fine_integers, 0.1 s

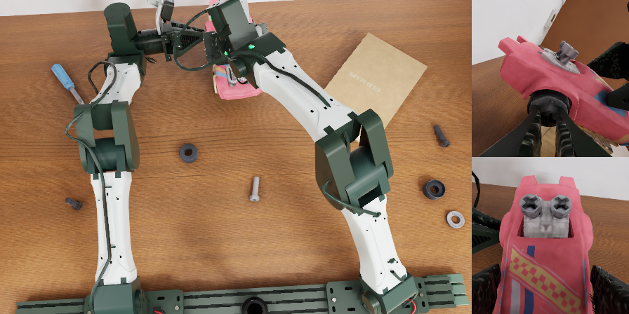R 556 16 145, 70 8 -71, 12 -99 0, 86. L 606 94 103, 13 -99 -2, -85 -12 51, 18. Camera 16 28 886, 33 -1 -94, -5 -100 -1
55616,1562,14496,-28570,-1743,-11833,8607,60561,9365,10264,14938,-7290,9007,1834

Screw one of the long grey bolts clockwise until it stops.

55540,1642,14016,-28708,-1961,-11644,7358,60544,9387,10065,12976,-11930,13266,1500
